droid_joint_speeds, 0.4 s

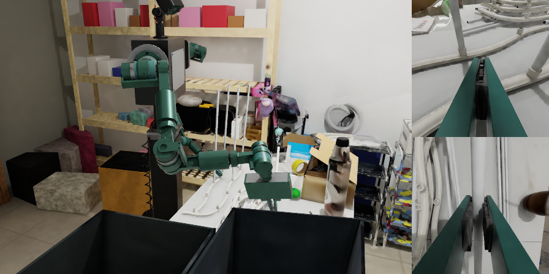R joints -87 40 99 -86 69 81 -77, 522 -470 175, 22 35 -91, 97 -14 18, 10. L joints 101 115 -75 -48 8 -23 22, 264 52 35, 72 -60 -35, -64 -77 0, 0. Torso joints 13. Base. Head -15 58. Camera 438 -1514 821, -15 93 -34, 99 16 0

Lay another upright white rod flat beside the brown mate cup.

[0.50, 0.23, -0.45, 0.75, -0.92, -0.36, -0.20, 1.00, 0.00, 0.00, 0.00, 0.00, 0.00, 0.00, 0.00, 1.00, 0.000, 0.000, 0.000, 0.000, 0.00, 0.00]
